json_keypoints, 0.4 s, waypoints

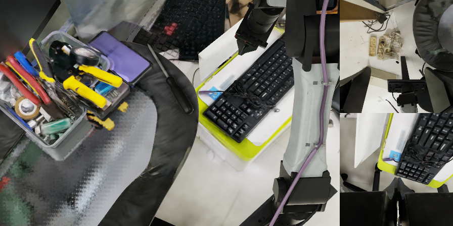R 355 -550 322, 20 -8 -98, -91 -39 -15, 0. L 276 361 702, 46 0 -89, 1 -100 0, 87. Camera 36 -37 1215, 31 -26 -92, -64 -77 0
{"right": {"points": [330.7, -540.0, 439.3, 363.7, -545.7, 323.6, 345.5, -553.5, 320.6]}, "left": {"points": [220.3, 360.0, 808.9, 276.0, 307.0, 702.3, 275.5, 414.0, 702.6]}}

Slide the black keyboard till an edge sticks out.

{"right": {"points": [351.9, -593.4, 334.5, 390.4, -595.1, 220.4, 371.2, -597.8, 215.7]}}
